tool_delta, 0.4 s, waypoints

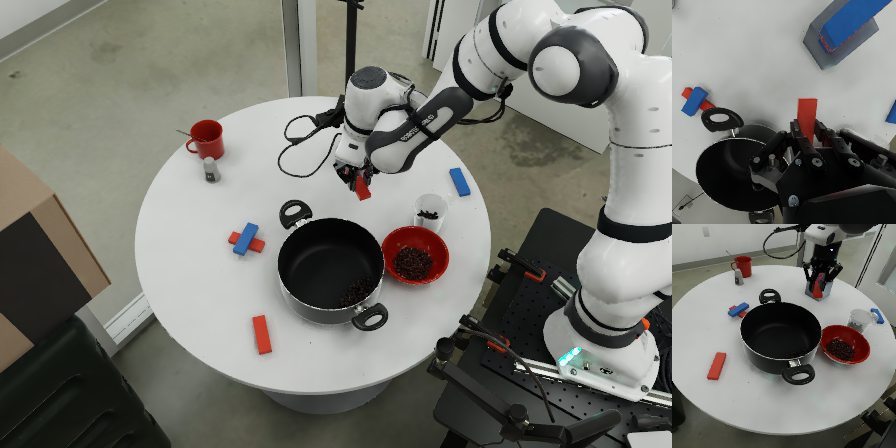R 67 1106 883, -2 100 3, 93 0 37, 29. Camera 1243, 1 82 57, 100 -1 0

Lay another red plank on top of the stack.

R531518444499496529471
